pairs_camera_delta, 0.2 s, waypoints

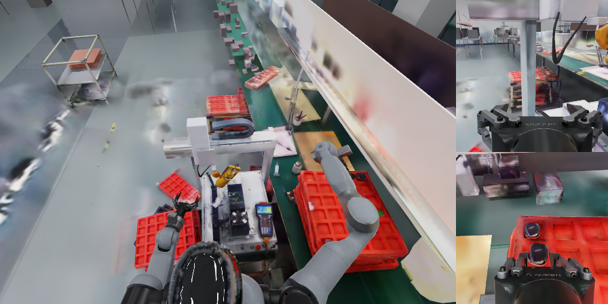R 659 126 1151, 71 45 54, 1 76 -65, 38. L -221 240 1231, 20 -56 80, 98 14 -14, 102. Camera 1282, -2 -64 -76

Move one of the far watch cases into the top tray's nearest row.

R: position x=-12 y=+23 z=-38 rotation rx=-0.1 ry=-2.5 rz=-3.0 grip=-16
